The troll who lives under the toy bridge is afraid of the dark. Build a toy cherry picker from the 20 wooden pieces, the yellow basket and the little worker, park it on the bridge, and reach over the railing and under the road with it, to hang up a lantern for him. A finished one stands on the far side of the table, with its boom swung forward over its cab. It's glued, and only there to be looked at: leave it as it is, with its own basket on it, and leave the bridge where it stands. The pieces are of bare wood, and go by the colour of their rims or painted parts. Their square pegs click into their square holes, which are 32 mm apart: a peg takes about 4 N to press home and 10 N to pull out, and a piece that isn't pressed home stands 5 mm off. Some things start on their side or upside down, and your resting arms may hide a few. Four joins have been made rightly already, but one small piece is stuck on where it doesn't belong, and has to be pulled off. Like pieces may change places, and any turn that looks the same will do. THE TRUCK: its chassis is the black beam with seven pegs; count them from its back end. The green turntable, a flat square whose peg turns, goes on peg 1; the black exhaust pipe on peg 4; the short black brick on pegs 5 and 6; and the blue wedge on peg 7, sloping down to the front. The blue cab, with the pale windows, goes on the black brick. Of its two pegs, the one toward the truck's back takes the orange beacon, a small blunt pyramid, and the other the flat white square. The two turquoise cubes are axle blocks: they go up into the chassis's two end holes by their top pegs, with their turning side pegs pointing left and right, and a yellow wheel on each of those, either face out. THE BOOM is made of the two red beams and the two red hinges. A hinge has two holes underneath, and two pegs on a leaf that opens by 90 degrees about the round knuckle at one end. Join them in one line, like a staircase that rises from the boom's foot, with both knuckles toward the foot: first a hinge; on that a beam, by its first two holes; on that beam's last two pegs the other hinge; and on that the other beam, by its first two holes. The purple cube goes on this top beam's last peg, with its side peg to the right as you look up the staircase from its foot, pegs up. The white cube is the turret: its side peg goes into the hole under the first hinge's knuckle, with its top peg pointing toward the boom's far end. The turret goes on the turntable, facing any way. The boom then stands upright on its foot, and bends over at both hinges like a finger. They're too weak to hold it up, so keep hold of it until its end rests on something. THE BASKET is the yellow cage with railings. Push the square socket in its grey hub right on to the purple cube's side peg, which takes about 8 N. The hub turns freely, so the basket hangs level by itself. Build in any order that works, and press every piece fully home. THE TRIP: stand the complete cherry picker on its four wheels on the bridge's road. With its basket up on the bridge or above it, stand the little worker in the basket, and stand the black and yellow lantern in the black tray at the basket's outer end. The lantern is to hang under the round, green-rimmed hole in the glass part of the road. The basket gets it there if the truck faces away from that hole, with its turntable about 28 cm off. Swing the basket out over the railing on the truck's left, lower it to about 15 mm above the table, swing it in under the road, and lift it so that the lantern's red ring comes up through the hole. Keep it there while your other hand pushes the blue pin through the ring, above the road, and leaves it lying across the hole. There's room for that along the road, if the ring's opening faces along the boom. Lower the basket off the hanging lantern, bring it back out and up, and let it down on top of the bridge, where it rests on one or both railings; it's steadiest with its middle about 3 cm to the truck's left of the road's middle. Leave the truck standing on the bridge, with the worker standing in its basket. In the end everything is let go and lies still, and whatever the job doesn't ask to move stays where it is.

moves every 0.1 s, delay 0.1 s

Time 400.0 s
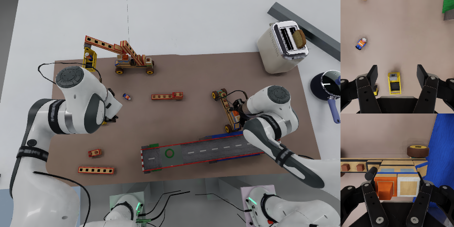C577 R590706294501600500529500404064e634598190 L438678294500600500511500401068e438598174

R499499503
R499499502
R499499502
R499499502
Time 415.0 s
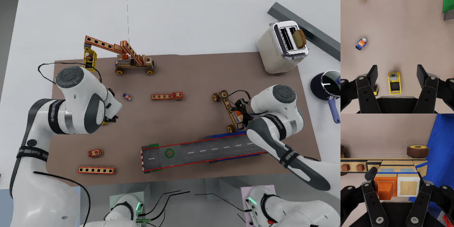C577 R592703293501600500534500406064e635598188 L438678294500600500511500401068e438598174

hold
R500500500
R499501502
R499502503
R499503503
R499504503
R499504502
R499503502
R499503501
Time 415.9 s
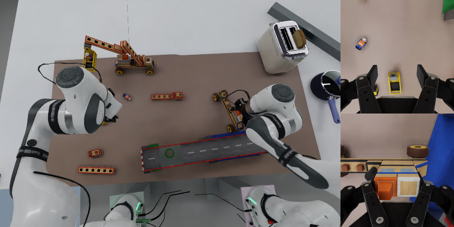C577 R592704294501600500534499406064e635598189 L438678294500600500511500401068e438598174

R499503501
R499503500
R500503500
R500504499
R500504499
R500505499
R500505498
R500505498
R500505498
R501505498
R501505497
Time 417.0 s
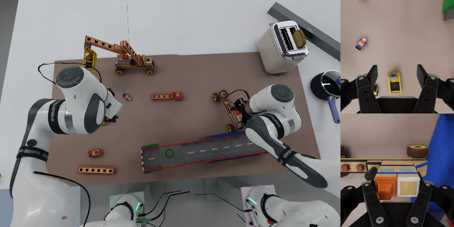C577 R592704294501600500534500406064e634598189 L438678294500600500511500401068e438598174

R501505497
R501505496
R501503497
hold
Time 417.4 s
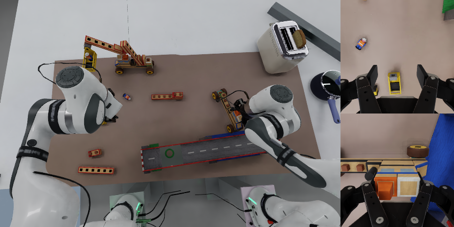C577 R592706294501600500534499406064e634598189 L438678294500600500511500401068e438598174

hold
hold
hold
hold
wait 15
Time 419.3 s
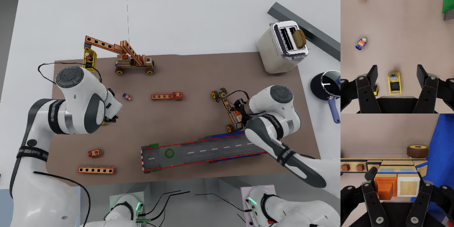C577 R592706294501600500534500406064e634598189 L438678294500600500511500401068e438598174

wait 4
R499500500
hold
R499500501
R498500502
R498500502
R498500503
R498500503
R498500504
R498500505
R498500505
R497500505
R497500506
R497500506
R498501505
R498502504
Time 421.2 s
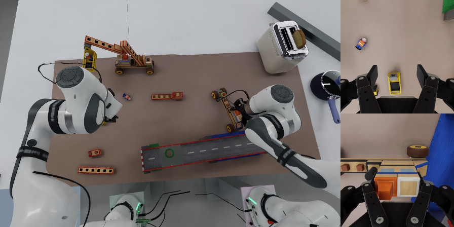C577 R592705294500600501534500406064e634598189 L438678294500600500511500401068e438598174

R499503503
R499503503
R500503502
hold
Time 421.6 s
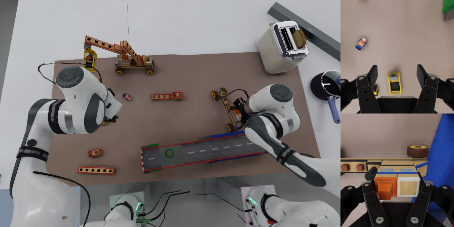C577 R591705295501600500534500406064e634598190 L438678294500600500511500401068e438598174

hold
hold
R501499499
hold
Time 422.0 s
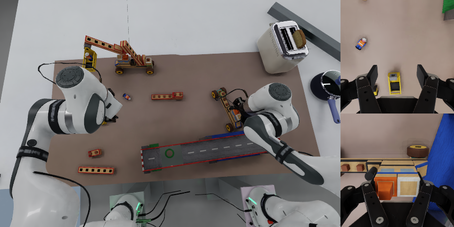C577 R591706296501600500534500406064e634598191 L438678294500600500511500401068e438598174

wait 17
R500497498
R501495497
R501493497
R501491497
R500491499
R499492501
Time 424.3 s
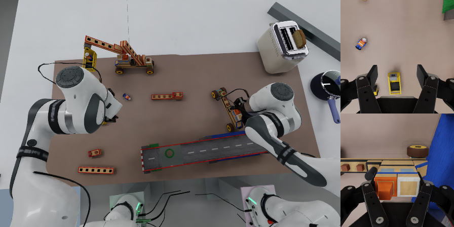C577 R592704295501600500534500406064e634598190 L438678294500600500511500401068e438598174

R498494507
R496496511
R496498512
R495501513
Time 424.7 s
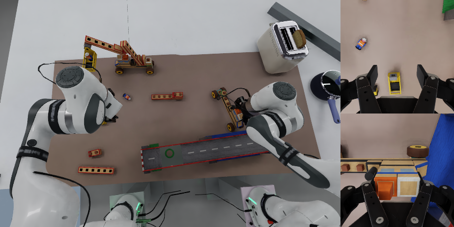C577 R591701295500600501534500406064e634598189 L438678294500600500511500401068e438598174

R495504514
R495506515
R495507516
R495508516
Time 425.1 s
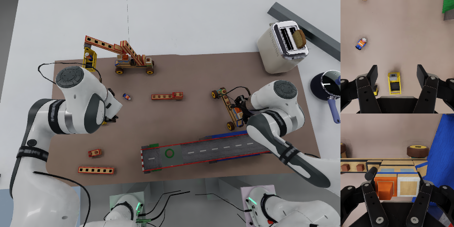C577 R591700297500600501534501406064e634598190 L438678294500600500511500401068e438598174

R495509514
R496509512
R496508510
R496507510
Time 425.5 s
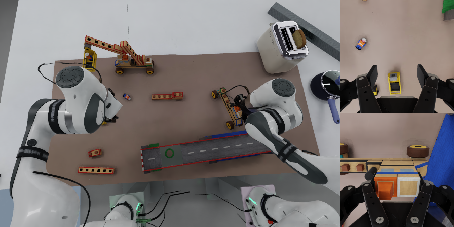C577 R590701298500600501534501406064e633599192 L438678294500600500511500401068e438598174

R497506509
R497506508
R498505506
R499503503
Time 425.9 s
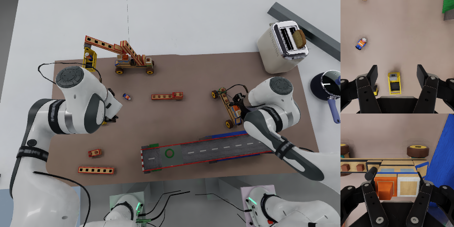C577 R590702300501600500534500406064e632599194 L438678294500600500511500401068e438598174

hold
hold
R501499497
R501499497
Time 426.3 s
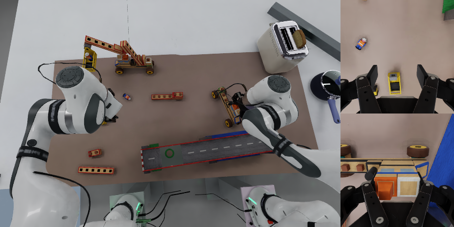C577 R589703301501600500534500406064e632600195 L438678294500600500511500401068e438598174

R501499497
R500499498
hold
hold
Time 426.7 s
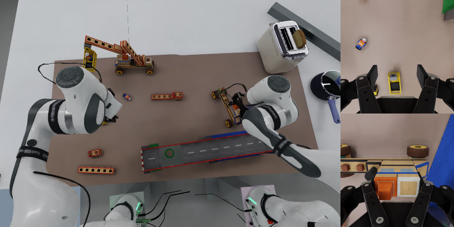C577 R590703301501600499534499406064e632600195 L438678294500600500511500401068e438598174

hold
hold
hold
hold
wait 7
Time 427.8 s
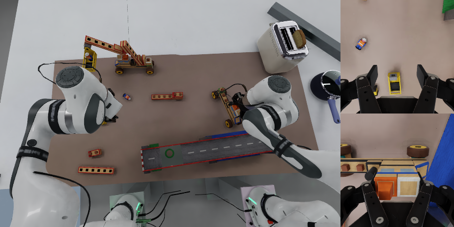C577 R589703301501600500534499406064e632599195 L438678294500600500511500401068e438598174

hold
hold
hold
hold
hold
R500500502
hold
R500500501
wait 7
R500501500
hold
R500502500
R500502500
R500503500
R500503500
R500503500
R500503500
R500502500
R500502500
hold
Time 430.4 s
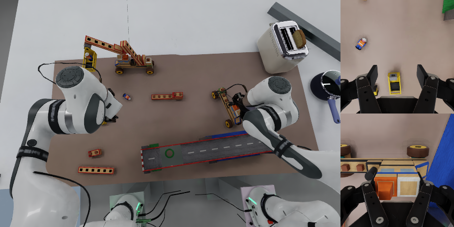C577 R590703301501600500534500406064e632599195 L438678294500600500511500401068e438598174

hold
hold
R500500500
R500498500
R500498500
R500497500
R500497501
R499497501
R499497502
R499498502
R499498502
R499498502
R499498502
R499498502
R499498502
R499498502
R499498502
R500498501
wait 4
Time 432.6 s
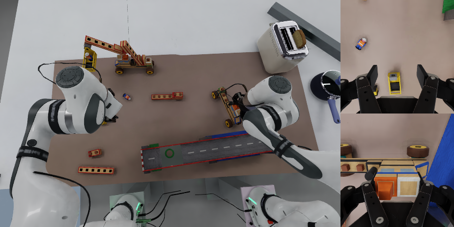C577 R589702301501600500534500406064e632599195 L438678294500600500511500401068e438598174

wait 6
R500501500
hold
R500502500
R500502500
R500502500
R500502500
R500502500
R500502500
R500502500
R500502500
R500502500
R500502500
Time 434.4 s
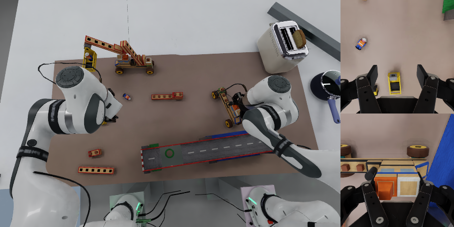C577 R590703301501600500534499406064e632599195 L438678294500600500511500401068e438598174

R500502500
hold
hold
hold
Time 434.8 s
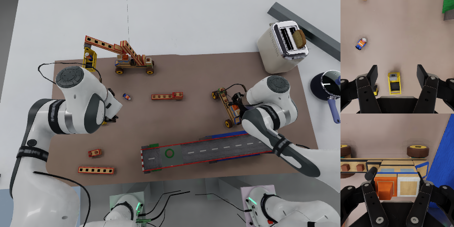C577 R590704301501600499534499406064e631600195 L438678294500600500511500401068e438598174

hold
hold
hold
hold
hold
hold
R500498499
R500498500
hold
R500499501
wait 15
R500500499
R500500498
R500500497
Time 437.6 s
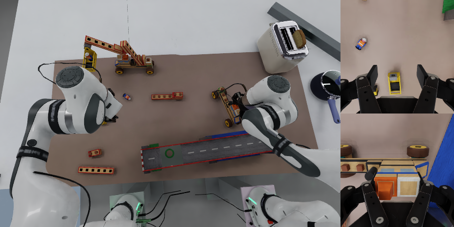C577 R589704302501600500534500406064e631600196 L438678294500600500511500401068e438598174

R501500496
R501501495
R502501494
R502501493
R502501492
R503502491
R503502491
R503502490
R503502491
R503502491
R503502492
R503502492
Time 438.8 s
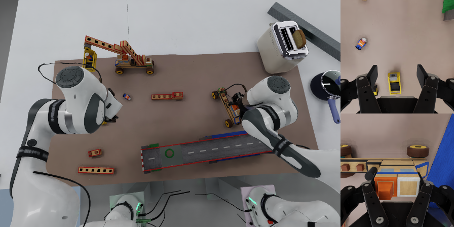C577 R590704301501600500534499406064e632599195 L438678294500600500511500401068e438598174

R502501493
R501501496
R501500498
hold
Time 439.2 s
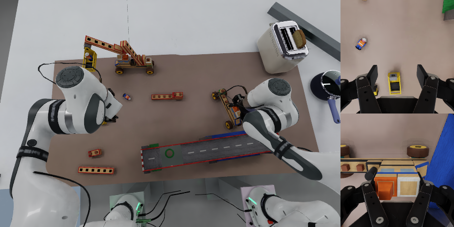C577 R590704299501600500534499406064e632599194 L438678294500600500511500401068e438598174

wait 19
R499501502
R499501502
R499503501
R500505501
R500508499
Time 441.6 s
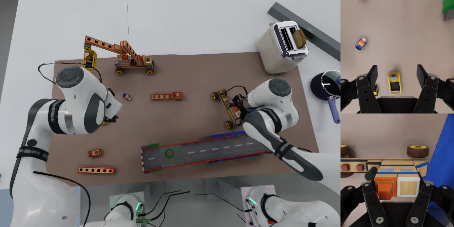C577 R590704299501600500534500406064e632599193 L438678294500600500511500401068e438598174

R501509499
R501512497498500499490
R502514495
R503516494497500499490
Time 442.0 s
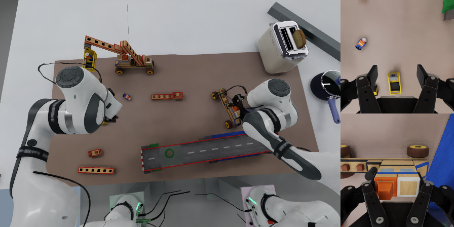C577 R590705300500600501534500406064e632599194 L438678294500600500511500401068e438598174

R503518493497500498490
R503519492496500498490
R504520491496500498490
R504519491496500498490
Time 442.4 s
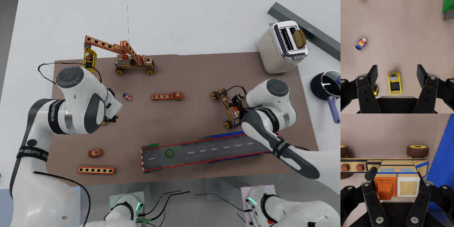C577 R590706300501600500534500406064e632599194 L438678294500600500511500401068e438598174

R505520490496500498490
R505520490496500498490
R505520490496500498490
R505520490496500498490
R505520490496500498490
R504515492497500499490
R503510494498500499490
R502506496499500499490
R502501497500500500490
R502502497
R502502497
R502502497
R502502497
R502502497
R502502497
R502502497
R502502497
R502502497
R502502497
R502502497
R502501496
R502496496
R502490496
R502473495499498500490
R502457495
R502435493500494500490
R501419494501491500490
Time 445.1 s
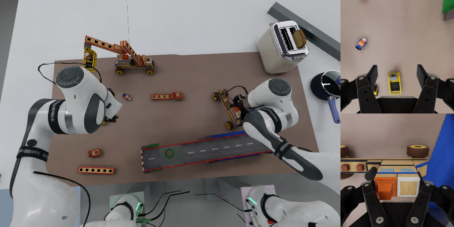C577 R591704298501600499534499406064e632599193 L438678294500600500511500401068e438598174

R501410493501489500490
R501408492501488500490
R502414491501486500490
R503420491501484500490
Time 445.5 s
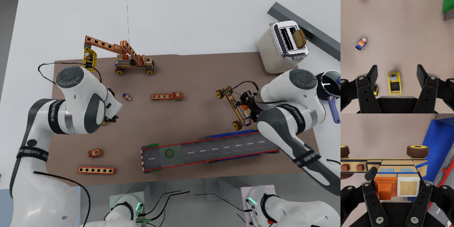C577 R592681295501600499542499409064e636597185 L438678294500600500511500401068e438598174

R505436487501481500490
R506448484501478500490
R508463480501475500490
R508472476501473500490
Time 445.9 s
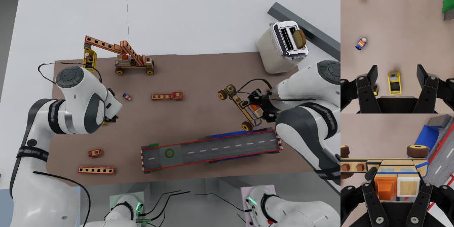C577 R593664291500600499557499418064e639597180 L438678294500600500511500401068e438598174

R509480473501472500490
R510485470501471500490
R510489468502471500490
R510489467502471500490
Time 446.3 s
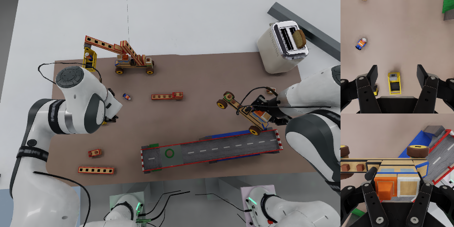C577 R596661285500600499574499433064e641596175 L438678294500600500511500401068e438598174

R509489466502470500490
R508489466502470501490
R509489466501470501490
R510489467501471502490
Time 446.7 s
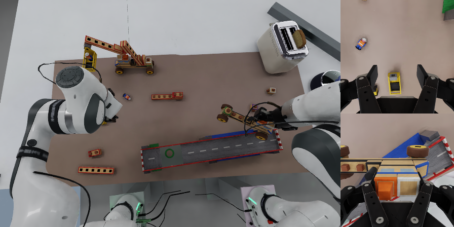C577 R599661276502600500591498459064e645597166 L438678294500600500511500401068e438598174

R510489467501471502490
R510489468501471502490
R510490468501471502490
R509491470501473502490
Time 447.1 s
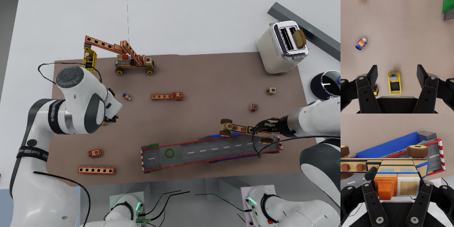C577 R602661268502600500599498485064e650599159 L438678294500600500511500401068e438598174

R507491476501479502490
R505494481501484502490
R504496486501487502490
R503498489501488502490
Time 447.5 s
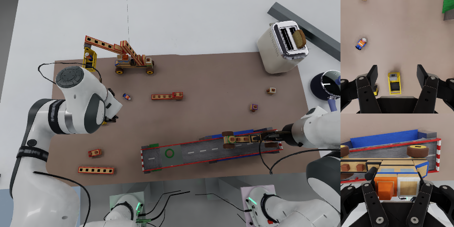C577 R604661261502600500600498503064e654601153 L438678294500600500511500401068e438598174

R502498491501490502490
R501499494501492502490
R499499496502493503490
R499499498502494503490
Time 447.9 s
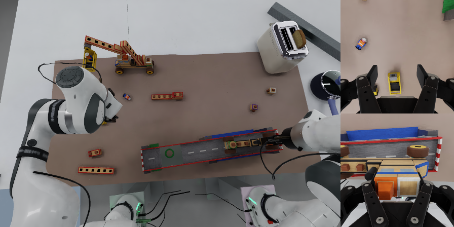C577 R605664259502600499600498509064e656601152 L438678294500600500511500401068e438598174

R498496499502495503490
R498493500502496503490
R498490500502496503490
R498488501502496503490
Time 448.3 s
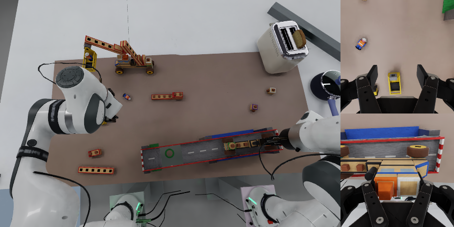C577 R605666258502600499599498510064e656602151 L438678294500600500511500401068e438598174

R498488501502496503490
R498488501502496503490
R498489500502497503490
R498491500502498502490
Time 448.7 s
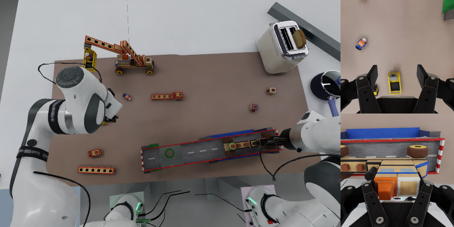C577 R605665258501600500599499512064e658602151 L438678294500600500511500401068e438598174

R499494501
R499497502
R499500502
R500501502
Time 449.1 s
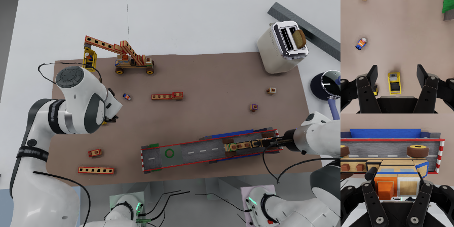C577 R605663258499600502599501514064e660603150 L438678294500600500511500401068e438598174

R500501502
R499501502
R499501502
R499501502
R499501502
R499501502
R499501502
R499500502
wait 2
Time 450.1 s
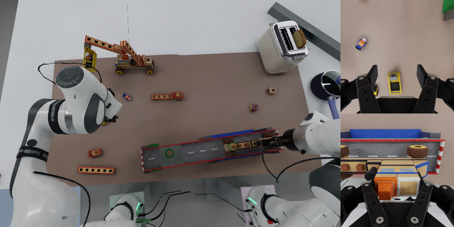C577 R605663258500600501599500514064e659603150 L438678294500600500511500401068e438598174

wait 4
R501503499
R501506499
R501511499
R501515499
R501517499
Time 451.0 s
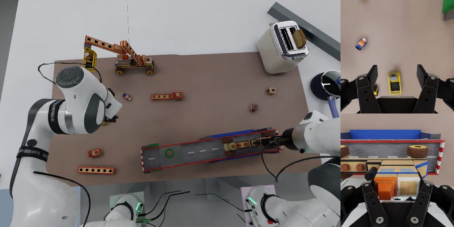C577 R604663259500600501599500514064e659602151 L438678294500600500511500401068e438598174

R501517499
R502516499
R502516498
R503513498
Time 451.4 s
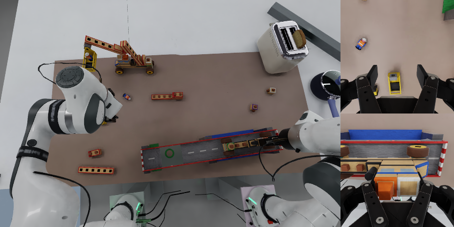C577 R604667259500600501599500514064e659602151 L438678294500600500511500401068e438598174

R503512498
R503511499
R503509499
R503508499
